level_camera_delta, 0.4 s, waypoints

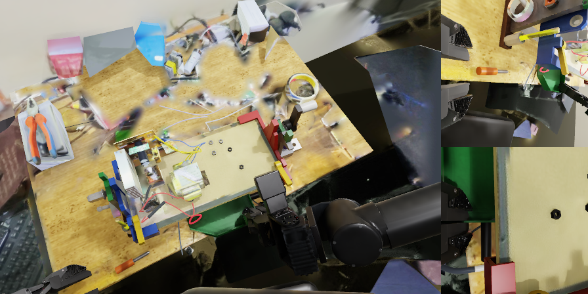R 87 797 181, -20 87 46, 93 3 36, 3. L -290 768 10, 68 59 42, 52 0 -85, 31. Camera 823, 0 91 41, 100 0 0

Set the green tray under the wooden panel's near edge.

R526505512502499497497 L500500500500500500499
